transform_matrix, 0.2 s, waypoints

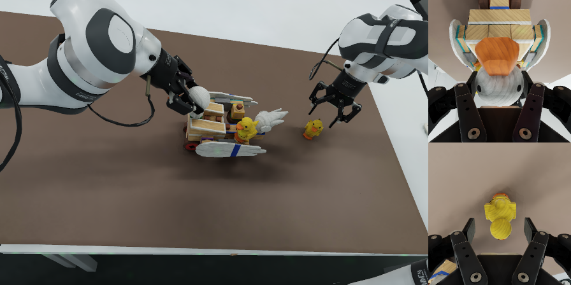R 522 -440 77, -23 18 -96, -60 -80 -1, 69. L 456 -46 187, 3 -71 -70, 100 4 0, 63. Camera 8 11 714, 52 -15 -84, -2 -99 16
right matrix: 0.765 -0.603 -0.225 0.522 -0.575 -0.797 0.183 -0.440 -0.290 -0.011 -0.957 0.077; gripper: 0.069
left matrix: -0.027 0.999 0.033 0.456 0.703 0.043 -0.710 -0.046 -0.711 0.004 -0.704 0.187; gripper: 0.063

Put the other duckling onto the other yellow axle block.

right matrix: 0.795 -0.567 -0.215 0.526 -0.547 -0.824 0.147 -0.443 -0.261 0.001 -0.965 0.075
left matrix: -0.031 0.999 0.029 0.459 0.710 0.042 -0.703 -0.044 -0.704 -0.001 -0.710 0.176; gripper: 0.022
